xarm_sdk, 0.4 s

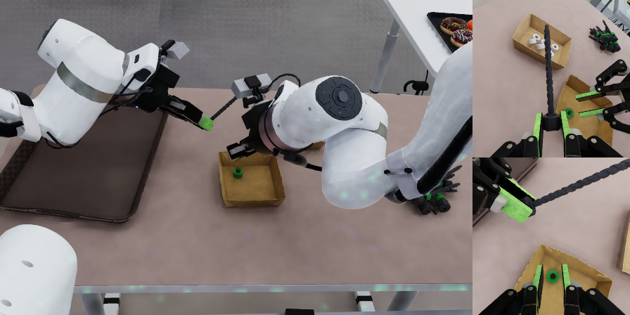R 456 91 68, 52 31 -80, 50 -87 -2, 28. L 515 169 97, 7 -80 -60, -78 -42 47, 25. Camera -256 197 709, 73 -10 -67, -7 -99 8
right.set_servo_cartesian([456.2, 91.0, 67.5, -178.8, -37.1, 29.3])
right.set_gripper_position(273)
left.set_servo_cartesian([514.9, 169.1, 97.2, 142.1, -40.3, -35.0])
left.set_gripper_position(247)

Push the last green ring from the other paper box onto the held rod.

right.set_servo_cartesian([455.5, 92.9, 66.1, -180.0, -38.0, 30.3])
right.set_gripper_position(272)
left.set_servo_cartesian([514.8, 169.1, 97.3, 142.1, -40.3, -35.0])
left.set_gripper_position(1)
